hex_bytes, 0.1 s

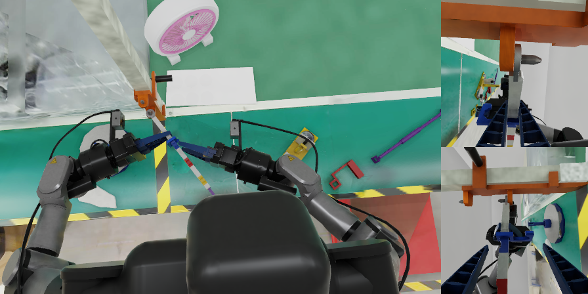R -96 983 166, -95 0 30, -1 100 -1, 82. L -142 965 195, 91 1 42, -3 -100 9, 14. Camera 1147, 0 99 17, 100 0 0

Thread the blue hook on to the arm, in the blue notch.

8057F981E800800800310800800800800800800FFF
